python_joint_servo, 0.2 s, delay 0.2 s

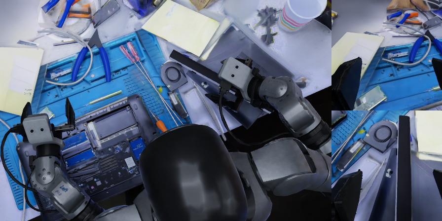R joints 15 -38 -6 -42 18 48 35, 209 -152 74, 55 49 -67, 67 -74 0, 78. L joints 1 11 27 -27 -1 34 -39, 296 217 96, 92 -24 -32, -25 -97 1, 80. Camera 51 39 1032, 14 -6 -99, -38 -92 0
right.servo_j([0.256, -0.655, -0.107, -0.740, 0.309, 0.843, 0.618])
right.gripper.move(0.078)
left.servo_j([0.022, 0.196, 0.476, -0.473, -0.013, 0.600, -0.683])
left.gripper.move(0.080)

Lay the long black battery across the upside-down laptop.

right.servo_j([0.283, -0.642, -0.149, -0.708, 0.321, 0.827, 0.625])
right.gripper.move(0.080)
